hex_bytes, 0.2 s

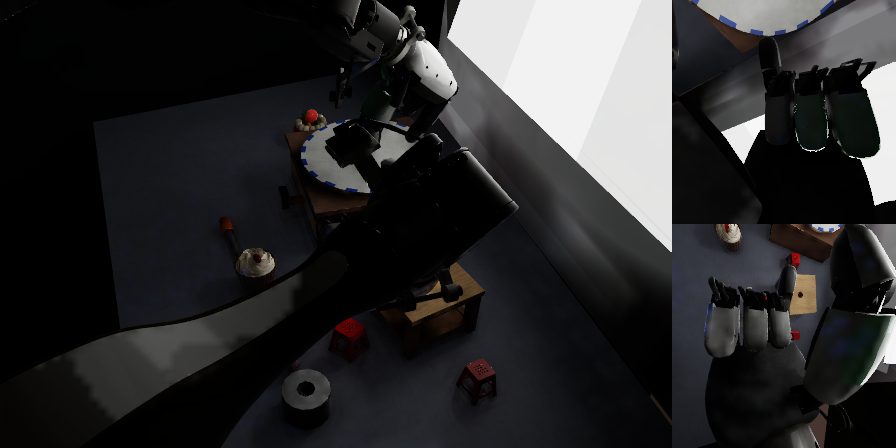R 45 418 550, 24 12 96, 34 -94 3, 43, tips 29 108 71, 32 40 76, 19 75 5, 35 73 -7, 50 72 -24. L 79 510 807, 6 93 -37, 81 17 56, 57, tips 37 -120 67, 38 -38 71, 19 -76 8, 34 -74 -5, 46 -74 -24. Camera 667, 0 64 77, 100 0 0

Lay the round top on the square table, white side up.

8008008008008008007A1800800800800800800800800800800800800800800800A4196D74A8546D675C45C7FC7E58007FF81A803800800800800800800800800800
